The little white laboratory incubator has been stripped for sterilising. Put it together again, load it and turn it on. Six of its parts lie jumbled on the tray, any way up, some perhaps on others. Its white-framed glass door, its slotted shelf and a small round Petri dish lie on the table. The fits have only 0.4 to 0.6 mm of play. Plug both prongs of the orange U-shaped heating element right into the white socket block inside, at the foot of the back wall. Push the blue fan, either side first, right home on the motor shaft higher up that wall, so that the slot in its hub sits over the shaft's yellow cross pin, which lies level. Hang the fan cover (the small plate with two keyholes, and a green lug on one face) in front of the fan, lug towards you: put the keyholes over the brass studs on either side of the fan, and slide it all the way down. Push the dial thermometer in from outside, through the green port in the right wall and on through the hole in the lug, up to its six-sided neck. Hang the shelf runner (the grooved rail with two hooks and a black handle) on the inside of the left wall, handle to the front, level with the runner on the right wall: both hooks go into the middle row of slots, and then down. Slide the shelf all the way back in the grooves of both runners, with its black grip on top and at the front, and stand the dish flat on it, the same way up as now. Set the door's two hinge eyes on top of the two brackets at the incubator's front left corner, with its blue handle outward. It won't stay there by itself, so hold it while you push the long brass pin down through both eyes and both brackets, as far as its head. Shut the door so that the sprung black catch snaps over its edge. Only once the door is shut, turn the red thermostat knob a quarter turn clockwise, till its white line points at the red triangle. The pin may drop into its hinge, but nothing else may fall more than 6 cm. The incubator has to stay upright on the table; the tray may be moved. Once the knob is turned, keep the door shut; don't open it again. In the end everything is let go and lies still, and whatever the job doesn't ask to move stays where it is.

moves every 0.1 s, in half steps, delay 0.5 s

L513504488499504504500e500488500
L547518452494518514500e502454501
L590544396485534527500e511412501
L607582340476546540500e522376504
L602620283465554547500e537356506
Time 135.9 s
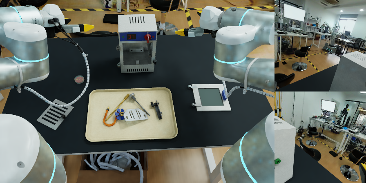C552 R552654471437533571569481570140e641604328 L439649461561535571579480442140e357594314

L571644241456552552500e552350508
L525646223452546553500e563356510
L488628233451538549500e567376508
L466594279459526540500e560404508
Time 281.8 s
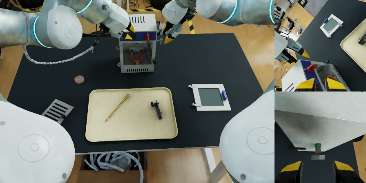C552 R529669463458590513494483598055e610557354 L493642430555576534459560431016e376553328

L531596419496532522500e573528554
L520542461496512507500e534516526
L510512491
hold
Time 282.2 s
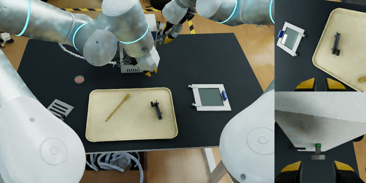C552 R529669463458590513494483598055e610557354 L515677404529595513413531462016e401549350

hold
hold
hold
L501512496
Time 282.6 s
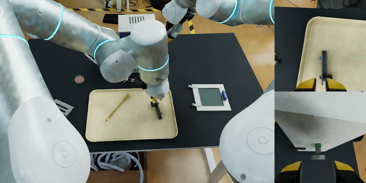C552 R529669463458590513494483598055e610557354 L520694390517598506404518478016e414553360

L502520493501500502500
L502524491
L504524493
L503522495501500502500
L501522496
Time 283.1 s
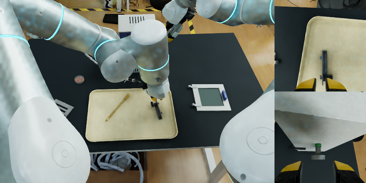C552 R529669463458590513494483598055e610557354 L520694390517598506404518478016e415553361

L503518495
L504516499
L502516499
L500516500
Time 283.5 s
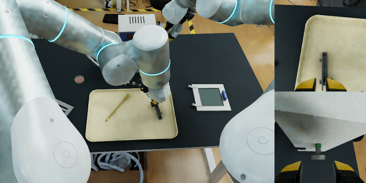C552 R529669463458590513494483598055e610557354 L520698389516599506404517478016e417555363

L499514498
L499514498
L499512498
L500510500
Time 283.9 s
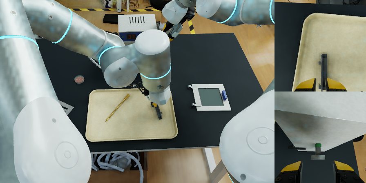C552 R529669463458590513494483598055e610557354 L521701389515599506404516478016e419556364

L500510500
L500510500
L500510500
L500508500
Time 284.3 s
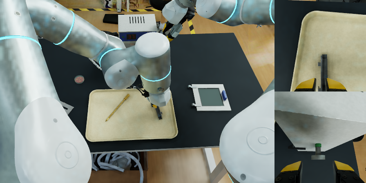C552 R529669463458590513494483598055e610557354 L521703388515599506404516478016e421557365

L498508501
L498510501
L498510501e497512505
L500508500e497512503
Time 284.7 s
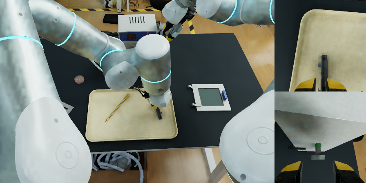C552 R529669463458590513494483598055e610557354 L521705388515599506404516478016e422559366

L500508500
L500510500
L499506498
hold
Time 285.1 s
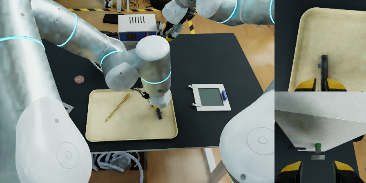C552 R529669463458590513494483598055e610557354 L521707389515599506404516478016e422559367

hold
hold
L500502500500500500485
L500502500498500501485
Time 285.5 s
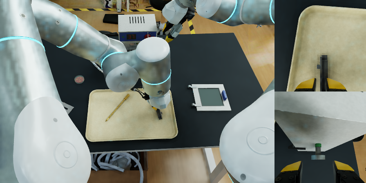C552 R529669463458590513494483598055e610557354 L521708389515599506404516478016e422561367

hold
hold
hold
hold
L498490501
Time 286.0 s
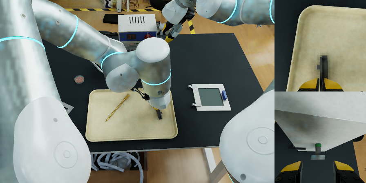C552 R529669463458590513494483598055e610557354 L521708389515599506404516478005e422561367

L498480501
L500470500
L504462501
L504460501
L505462503
L505464503
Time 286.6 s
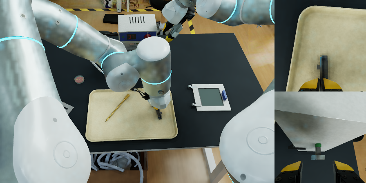C552 R529669463458590513494483598055e610557354 L521708388514599505404515478003e422561367

L505462503
L505462503
L505464503
L504476501
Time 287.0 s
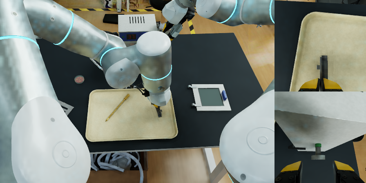C552 R529669463458590513494483598055e610557354 L521703388514599505404515478003e419558365

L504486501
L502492499
L502494499
L504494499
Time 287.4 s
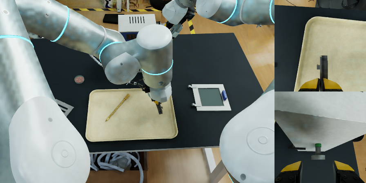C552 R529669463458590513494483598055e610557354 L521697388514599505404515478003e416556363

L504496499
L502498499
hold
hold
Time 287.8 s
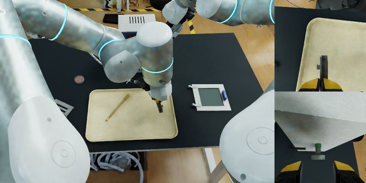C552 R529669463458590513494483598055e610557354 L521695389514599505404515478003e415555362

L500498508504502499498e499498498
L499488527513512496498e495494495
L498474554526526495498e486488487
L492460577536536496498e480482481
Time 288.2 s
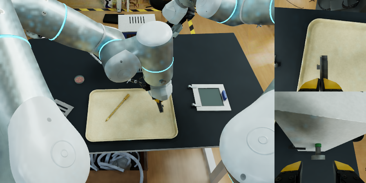C552 R529669463458590513494483598055e610557354 L521695388515599505404515478003e415554362

L490444592546544495498e474478474
L487428595555554497498e469474469
L478418587559562502498e465470462
L472412570562568508498e462468459
L462414550565570511498e461468455
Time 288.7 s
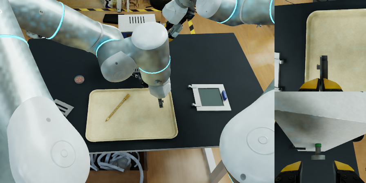C552 R529669463458590513494483598055e610557354 L522691395519597515402520495003e413553360

L453422525567570517498e459470451
L443434505564570522498e459470451
L438444486561570525498e461472451
L425462475557564526498e463474450
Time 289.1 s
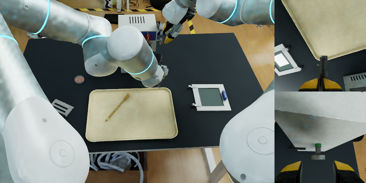C552 R529669463458590513494483598055e610557354 L523679409531587537409516539003e409549356

L421476468549558528498e468478453
L426484466542550526498e472482458
L427500470533536520498e478484465
L444500476525530516498e484488471
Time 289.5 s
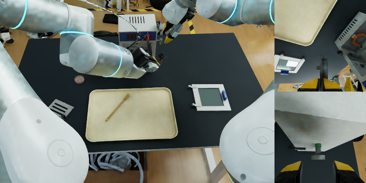C552 R529669463458590513494483598055e610557354 L517662411551568553452472583003e401543346

L473490485515518508498e491492484
L485496500505504503498e496498495
L492500502
L494502502
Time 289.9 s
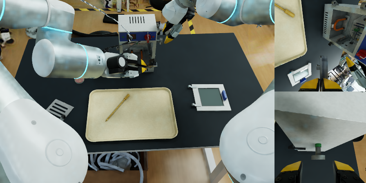C552 R529669463458590513494483598055e610557354 L503658402562561550496439579003e395540339

L497500503
hold
hold
hold
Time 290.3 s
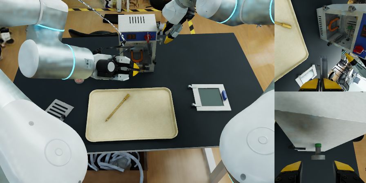C552 R529669463458590513494483598055e610557354 L498658399564560549508432573003e393538335

hold
hold
R497484476494508510500e514488482
R493446423482526526500e538460444
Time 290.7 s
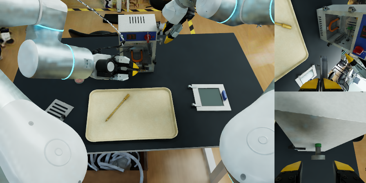C552 R529669463458590513494483598055e610557354 L498658400564560549507432573003e393538335

R496416383473540537500e553434408
R501422398477534529500e542440414
R501464444489514513500e521470455
R495490483
R497500497
hold
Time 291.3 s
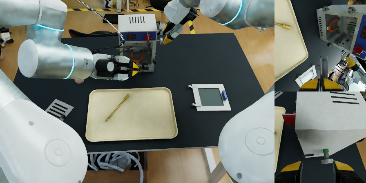C552 R528663453448585511508492599055e614553349 L498658400564560549507432573003e393538335

hold
R495496491497504503500e499494496
R482484464489514511500e503482481
R467468426477528521500e509470458
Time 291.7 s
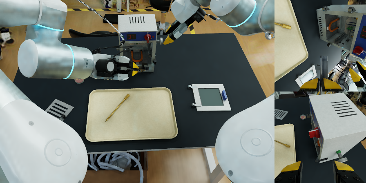C552 R528655443441580511519500598055e619547339 L498658400564560549507432573003e393538335

R457460391467538530500e514458438
R457458369459546532500e514452423
R461466353452550530500e512450416
R465476352453548525500e508452417
R474488360455542519500e504458424
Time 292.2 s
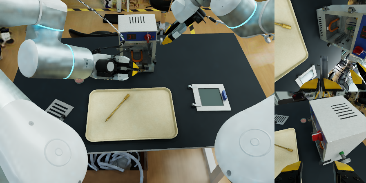C552 R525653439438577511527508596055e619544336 L498658400564560549507432573003e393538335

R479496381462532513500e499466438
R490498426477520508500e499478459
R495498468492508502500e499490482
R498498492
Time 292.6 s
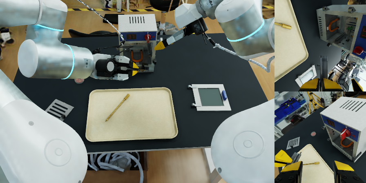C552 R518646418427567514549538578055e621537324 L498658400564560549507432573003e393538335

hold
hold
hold
R493504506500502500465
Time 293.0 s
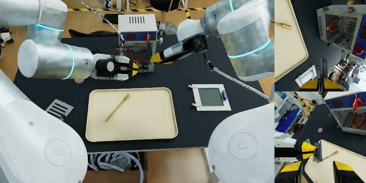C552 R515645396424563516561561551055e621530313 L498658400564560549507432573003e393538335

R484508511500502500465
R477510506498500501478
R474510503498498501495
R479510506
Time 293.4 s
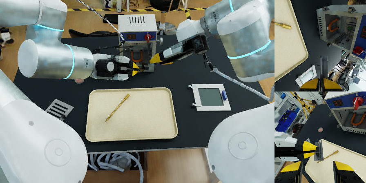C552 R514644395424563516561561551055e621530312 L498658400564560549507432573003e393538335

R478512504
R482512503
R482512501
R484510502e506520521
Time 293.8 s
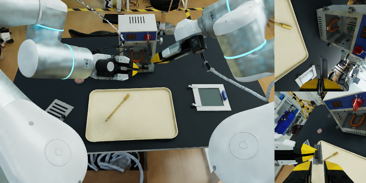C552 R513645397424563517562560550021e621531315 L498658400564560549507432573003e393538335

R484510500e508522521
R488512501
R487512499
R487510499
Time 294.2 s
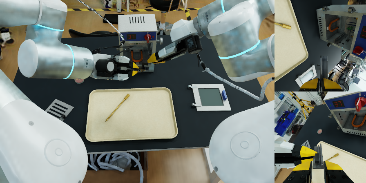C552 R510647399424563517562560550020e621533319 L498658400564560549507432573003e393538335

R489508497
R491508498
R489510499
R489510499
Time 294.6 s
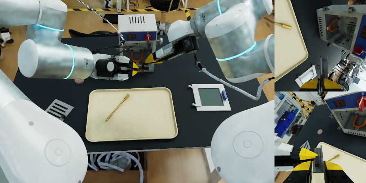C552 R508648399424563517562560550020e622536322 L498658400564560549507432573003e393538335

R489510497
R489510499
R489510499
R489510499
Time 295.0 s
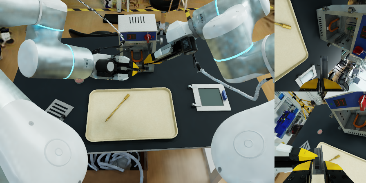C552 R507649400424563517562560550020e622537324 L498658400564560549507432573003e393538335

R489510499
R489510497e506518513
R493508496498500501480e505516511
R497508497498500501480
